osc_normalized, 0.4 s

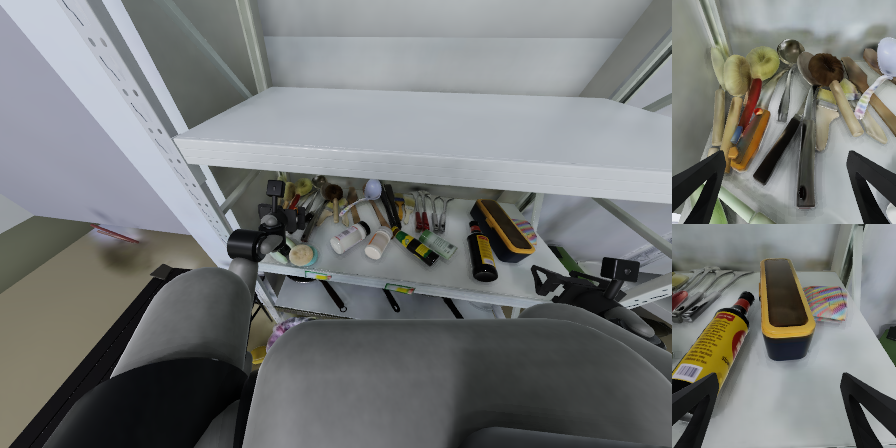R 316 -520 122, 93 -18 -31, -19 -98 0, 89. L 523 205 158, 90 -14 -41, -14 -99 1, 89. Base. Camera 65 59 563, 70 -1 -72, -1 -100 0

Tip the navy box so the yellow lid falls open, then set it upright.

[0.000, 0.000, 0.000, 0.000, 0.000, 0.000, -0.98, 0.000, 0.000, 0.000, 0.000, 0.000, 0.000, -0.98, 0.045, 0.021, 0.004]
